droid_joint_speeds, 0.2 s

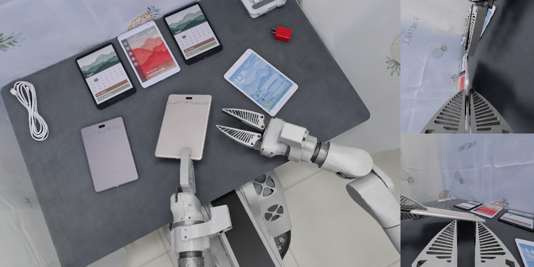R joints -98 -20 -2 -100 14 -1 38, 303 -80 78, 72 68 -15, 69 -73 0, 39. L joints 81 56 60 -136 42 50 1, 259 52 89, 89 -33 -30, -34 -6 -94, 8. Base. Camera 168 55 774, 18 -8 -98, -41 -91 0

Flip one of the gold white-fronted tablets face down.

[-0.14, -0.12, 0.20, 0.02, 0.13, 0.13, 0.17, 0.67, -0.33, 0.04, 0.42, 0.13, 0.72, 0.12, -0.48, 1.00, 0.000, 0.000, 0.00]
